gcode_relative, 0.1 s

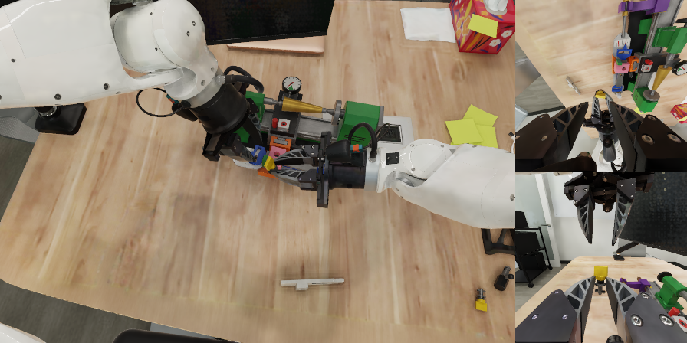R 404 -11 213, 1 98 -20, 100 0 3, 17. L 402 31 281, -1 -46 -89, 98 -18 9, 35. Camera 81 -15 802, 47 6 -88, 13 -99 0

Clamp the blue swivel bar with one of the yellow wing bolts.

T1 G91 G1 X0.2 Y-0.5 Z-0.1 A0.0 B0.0 C0.0 S1.3
T2 G91 G1 X0.1 Y-1.1 Z-1.8 A0.1 B-0.9 C-1.3 S35.8
